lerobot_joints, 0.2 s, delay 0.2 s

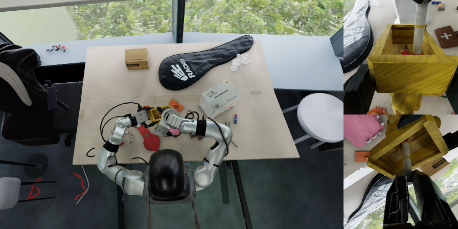R joints -114 -52 73 -18 1 19 71, 300 8 213, 47 24 -85, 34 84 42, 8. L joints -42 57 -14 -13 -37 29 -49, 314 52 161, 33 -88 -35, -94 -27 -23, 62. Camera 3 -15 1039, 33 -2 -94, -6 -100 0
{"right_j1.pos": -114.0, "right_j2.pos": -51.6, "right_j3.pos": 73.0, "right_j4.pos": -18.4, "right_j5.pos": 0.9, "right_j6.pos": 19.1, "right_j7.pos": 70.8, "right_grip.pos": 10, "left_j1.pos": -41.8, "left_j2.pos": 57.0, "left_j3.pos": -14.4, "left_j4.pos": -13.4, "left_j5.pos": -37.2, "left_j6.pos": 29.3, "left_j7.pos": -49.3, "left_grip.pos": 76}

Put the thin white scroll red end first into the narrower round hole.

{"right_j1.pos": -114.0, "right_j2.pos": -51.2, "right_j3.pos": 73.7, "right_j4.pos": -18.8, "right_j5.pos": 1.3, "right_j6.pos": 20.0, "right_j7.pos": 70.2, "right_grip.pos": 0, "left_j1.pos": -41.7, "left_j2.pos": 57.0, "left_j3.pos": -14.4, "left_j4.pos": -13.4, "left_j5.pos": -37.2, "left_j6.pos": 29.4, "left_j7.pos": -49.4, "left_grip.pos": 26}
